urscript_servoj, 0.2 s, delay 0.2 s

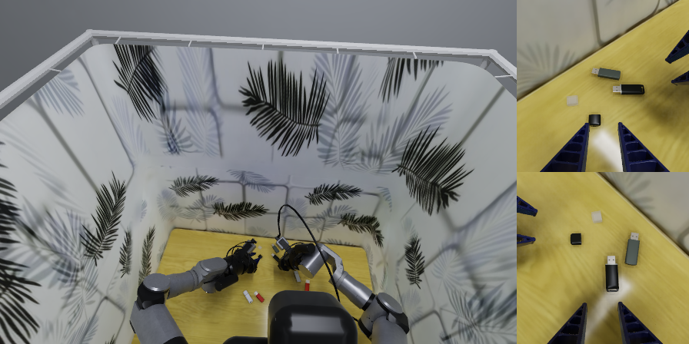R joints -52 -32 45 -83 -48 58 -85, 497 -34 83, 42 41 -81, 70 -71 0, 31. L joints -63 55 -87 -87 -6 9 5, 505 78 84, 58 -58 -57, -70 -71 1, 30. Camera -49 74 1251, 68 1 -73, 3 -100 2
servoj([-0.9036, -0.5664, 0.7939, -1.4567, -0.8434, 1.0107, -1.4880]) # right
rq_move(179) # right
servoj([-1.0998, 0.9609, -1.5249, -1.5200, -0.1061, 0.1514, 0.0911]) # left
rq_move(181) # left

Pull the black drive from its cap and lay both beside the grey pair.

halt
